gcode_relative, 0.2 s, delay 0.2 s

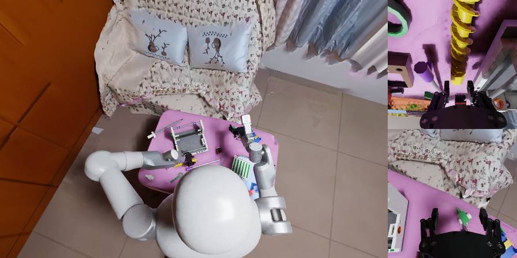R 466 -236 227, 82 9 -57, 12 -99 1, 69. L 325 38 41, 9 -49 -87, 98 19 -1, 30. Camera 46 33 1262, 37 -1 -93, -7 -100 -2

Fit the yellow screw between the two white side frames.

T2 G91 G1 X1.0 Y-1.7 Z-5.2 A0.0 B0.0 C0.0 S29.7
